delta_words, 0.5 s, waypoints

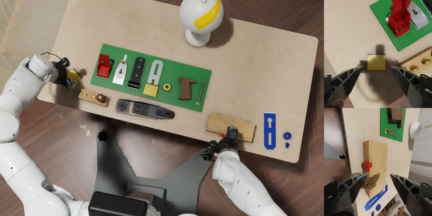R 268 1332 170, 18 76 62, 19 -65 74, 67. L -422 1367 427, 19 96 19, 69 0 -72, 69. Camera 1413, -1 98 21, 100 1 0

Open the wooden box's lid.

R right 47 down 34 near 4 tipaway 1 cw 1 tipleft 1 open 1 L right 0 tipaway 0 open 1
